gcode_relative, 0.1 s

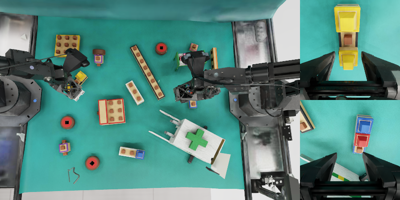R 7 -203 86, -1 0 -100, 17 -99 0, 48. L 46 267 27, 0 2 -100, -61 -79 -1, 47. Camera -145 -12 826, 18 -5 -98, 0 -100 5

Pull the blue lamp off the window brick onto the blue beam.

T1 G91 G1 X-4.4 Y9.1 Z2.5 A0.0 B0.0 C2.3 S48.0
T2 G91 G1 X1.1 Y-3.0 Z5.4 A-0.4 B0.0 C0.5 S47.8
